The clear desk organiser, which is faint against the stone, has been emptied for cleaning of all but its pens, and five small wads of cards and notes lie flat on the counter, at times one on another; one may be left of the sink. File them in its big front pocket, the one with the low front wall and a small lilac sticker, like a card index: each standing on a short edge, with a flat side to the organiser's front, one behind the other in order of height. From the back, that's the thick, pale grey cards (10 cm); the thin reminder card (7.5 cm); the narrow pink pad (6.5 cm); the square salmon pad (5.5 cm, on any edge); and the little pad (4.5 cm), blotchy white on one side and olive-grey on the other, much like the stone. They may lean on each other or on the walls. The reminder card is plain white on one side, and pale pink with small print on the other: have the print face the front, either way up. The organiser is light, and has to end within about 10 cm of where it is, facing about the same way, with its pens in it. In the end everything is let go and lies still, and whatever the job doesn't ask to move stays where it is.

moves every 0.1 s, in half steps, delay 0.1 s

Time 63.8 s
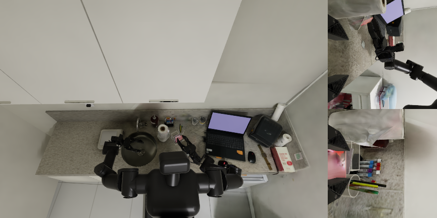C557 R539841390452516586587500549050e619783289 L458825361596517479478500402064e406781299

R498538500
R498540500
R498532500
R498524500
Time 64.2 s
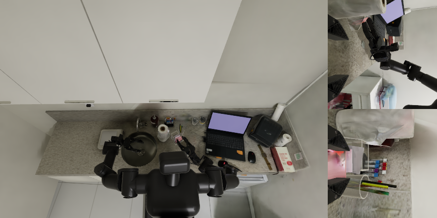C557 R539848390452516586587500549050e614787290 L458825361596517479478500402064e406781299

R498512500
R498506500
hold
hold
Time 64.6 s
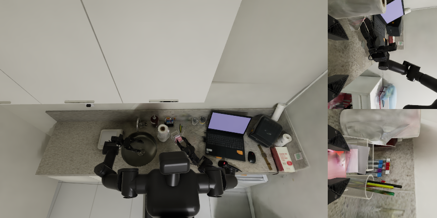C557 R539851390452516586587500549050e612788290 L458825361596517479478500402064e406781299

hold
hold
R500498500500500500515
R500500500500500500515
R500500500500500500512
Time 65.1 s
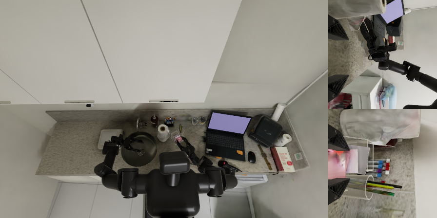C557 R538850390452516586587500549055e612788290 L458825361596517479478500402064e406781299

R500502500500500500506
R500496500
R500490500
R502478498
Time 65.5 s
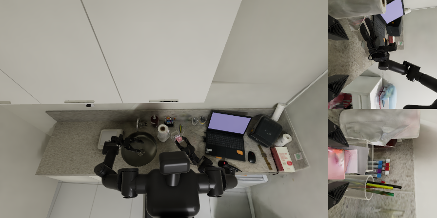C557 R538850390451516586587500549064e613788290 L458825361596517479478500402064e406781299

R504468498
R507470492
R509480483
R520494465494498496500
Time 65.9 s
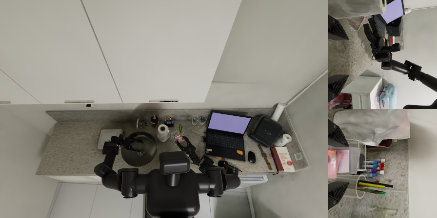C557 R539844389452515586587500549064e617784289 L458825361596517479478500402064e406781299

R527504446488496493500
R529512448471492482500
R521516457458488475500
R518502463450482467484e567402512
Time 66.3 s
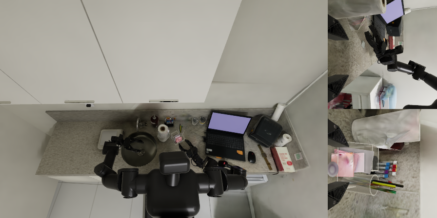C557 R544848380451534580585500552064e626775287 L458825361596517479478500402064e406781299

R518502463441478460484e550412523
R518494471445478457487
R509484487468486470495
R507486492470486470500
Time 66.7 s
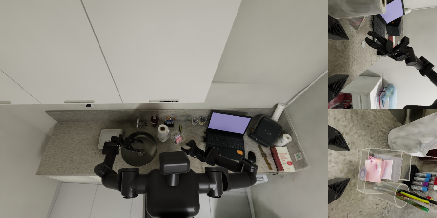C557 R548851371458575551577500563049e634761293 L458825361596517479478500402064e406781299

R509498487475490478500
R508488496472486470500
R520508471455482453500
R511498481457478453500
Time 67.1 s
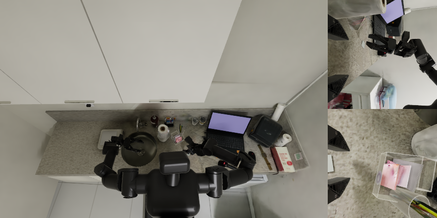C557 R553855361477595522571501570049e628762305 L458825361596517479478500402064e406781299

R508492498465482458500
R506498500476488471500
R502500500485492481500
R504500502493498490500
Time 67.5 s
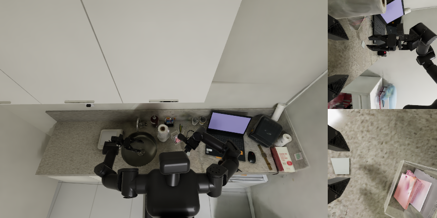C557 R555855359498600501564500577049e615766322 L458825361596517479478500402064e406781299

R500500504e497486514
Re506484508
R504498502
hold
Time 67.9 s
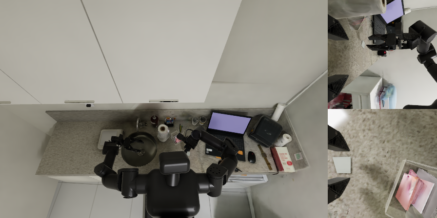C557 R555855360499600501564500577049e613765325 L458825361596517479478500402064e406781299

hold
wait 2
R500502500
R500506500
R500514500
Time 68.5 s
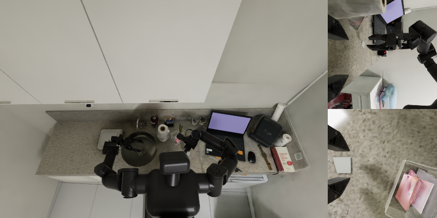C557 R555855360499600501564500577049e613764325 L458825361596517479478500402064e406781299

R500522500e503482512
R498532496e501480514
R508534501
R506530502
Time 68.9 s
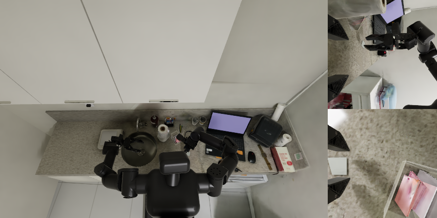C557 R554859360498600501564500577049e613763326 L458825361596517479478500402064e406781299

R500528498
R500522494e497492508
R500516494e499486512
R504506502
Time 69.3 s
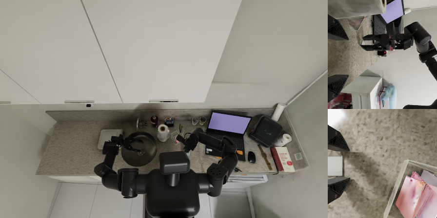C557 R554864359498600501564501577049e613763327 L458825361596517479478500402064e406781299

R504500504
R500500500500498500473
R500502500500498500473
R500502500500500498479
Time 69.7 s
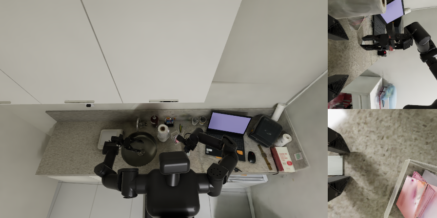C557 R555864360498600501563500577036e613761328 L458825361596517479478500402064e406781299

R502502500500500498486e498490506
R500502500500500500486e500490506
R502500500500500500486
hold
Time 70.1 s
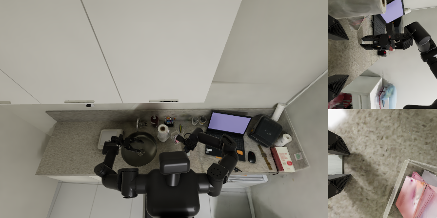C557 R554864360499600501564500577036e612760329 L458825361596517479478500402064e406781299

hold
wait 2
R500496500
R500490500
R500478502502500502490
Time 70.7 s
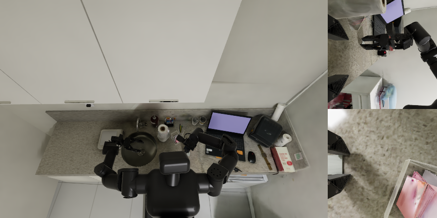C557 R555864359499600501564500577036e613760328 L458825361596517479478500402064e406781299

R498468506
R493466514511504511490
R487468523517506519490
R485472523526510530490
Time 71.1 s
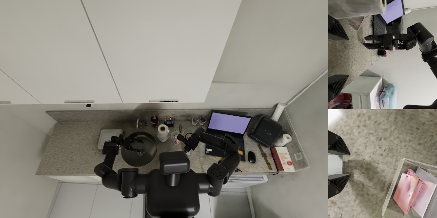C557 R554858362492599508565499576036e619757323 L458825361596517479478500402064e406781299

R480474525532514538490
R483474521534516538490
R481474521534514538490
R481476519536514538490
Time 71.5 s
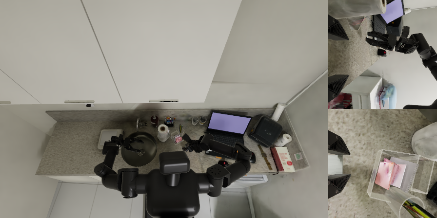C557 R549852371468588536573499568036e631755309 L458825361596517479478500402064e406781299

R483478519536516536490
R483484511536516536490
R483484515538514534490
R487490515538514532490
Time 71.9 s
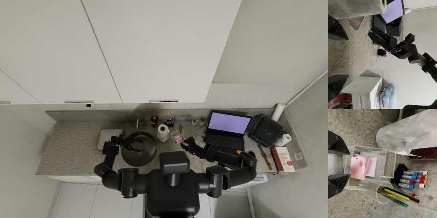C557 R545845377455566560579499561036e635757298 L458825361596517479478500402064e406781299

R483486519540516532490
R483490515536514528490
R485494515532512524490e459574481
R491498513523510515490e465558482
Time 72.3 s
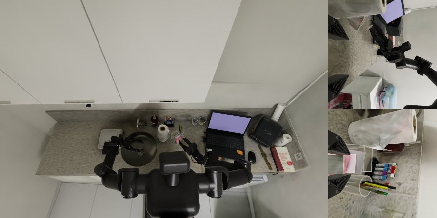C557 R542840383451531581585499552036e630768294 L458825361596517479478500402064e406781299

R497502508515508509490
R498500504506502506490
hold
hold
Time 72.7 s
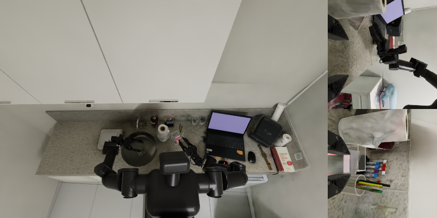C557 R541840384452524584587500549036e626774292 L458825361596517479478500402064e406781299

hold
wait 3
R496500504502500502490
R495500508506502502490
R491504515508502503490
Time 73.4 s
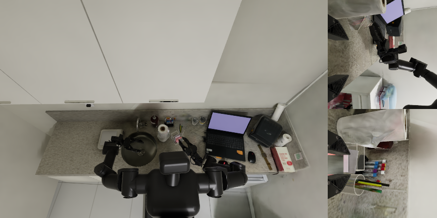C557 R541840385452523585587500549036e625775292 L458825361596517479478500402064e406781299

R489506519510500507490
R493514512508500505490
R496522506
R498528500
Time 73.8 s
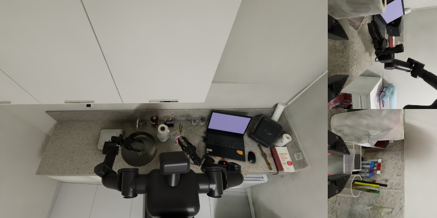C557 R539841387452516586587501549036e620780293 L458825361596517479478500402064e406781299

R500532500
R500534500
R500534500
R500526500
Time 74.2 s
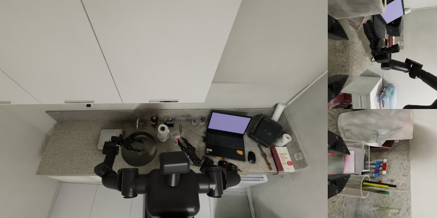C557 R539848388452516586587500549036e616784293 L458825361596517479478500402064e406781299

R500522498
R500510500
R500504500
hold
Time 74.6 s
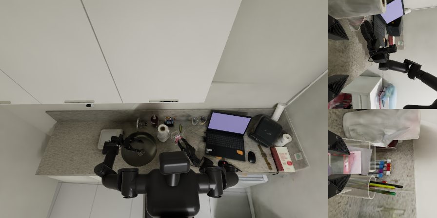C557 R539851387452516586587500549036e614786293 L458825361596517479478500402064e406781299

hold
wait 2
R500500500500500500520
R500500500500500500520
R500502500500500500517
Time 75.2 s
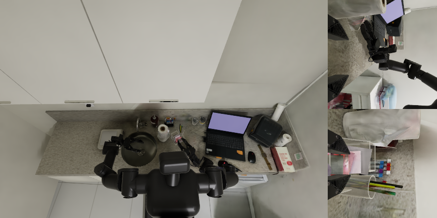C557 R539851387452516586587500549043e614786293 L458825361596517479478500402064e406781299

R500502500500500500507
R500498500
R500492500
R502482498
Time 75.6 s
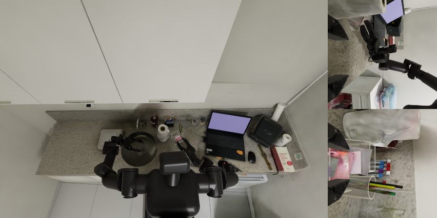C557 R539851387452516586587501549054e614786293 L458825361596517479478500402064e406781299

R504474500
R506476494
R507480486
R523482458496500496500
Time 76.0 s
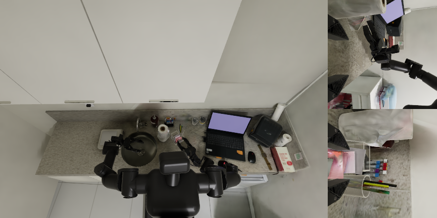C557 R540846386452516586587501548054e619781292 L458825361596517479478500402064e406781299

R538480432492500495500
R541472423487498491500
R536464428483498491500
R525466450488500493500e548438471
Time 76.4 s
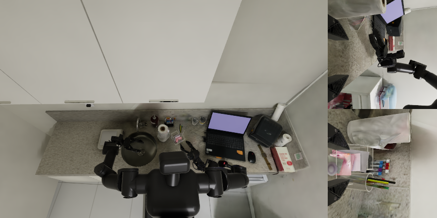C557 R547840373453525585587500549054e629772287 L458825361596517479478500402064e406781299

R518478467492500497500e529458476
R509490483
R506498494
hold
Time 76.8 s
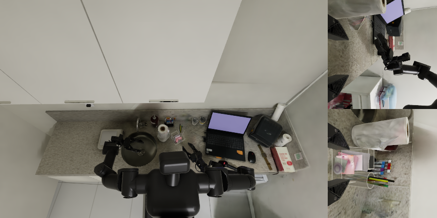C557 R550837369453529584587500549054e634765284 L458825361596517479478500402064e406781299

hold
hold
hold
hold
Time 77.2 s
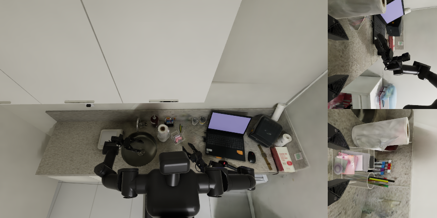C557 R550837369453529584587500549054e634765284 L458825361596517479478500402064e406781299

hold
hold
hold
hold
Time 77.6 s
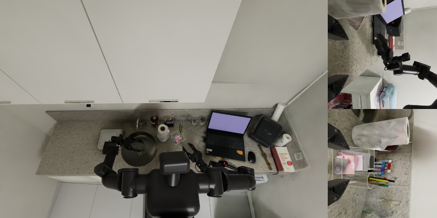C557 R550837369453529584587500549054e634765284 L458825361596517479478500402064e406781299

hold
hold
hold
hold
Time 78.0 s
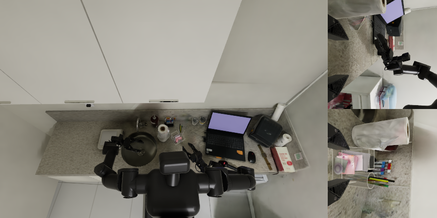C557 R550837369453529584587500549054e634765284 L458825361596517479478500402064e406781299

done
